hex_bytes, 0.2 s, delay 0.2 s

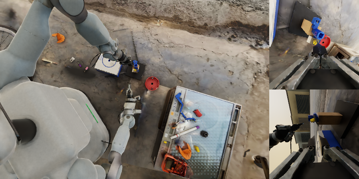R -40 1107 175, 2 9 100, 6 99 -9, 11. L -19 1054 288, 45 88 -13, 89 -44 15, 0. Camera 1253, 0 99 11, 100 0 0

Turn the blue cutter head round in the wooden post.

800800800800800800E4C80D8097F876684950AFFF
